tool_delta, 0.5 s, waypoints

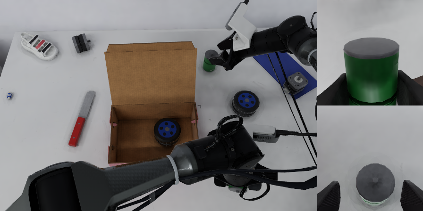R 155 627 520, -61 70 36, 51 0 86, 52. L 160 621 160, 24 97 2, 95 -23 -19, 39. Camera 706, -2 87 49, 100 2 0

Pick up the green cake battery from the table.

R500500500500500500501 L510523528497498483461
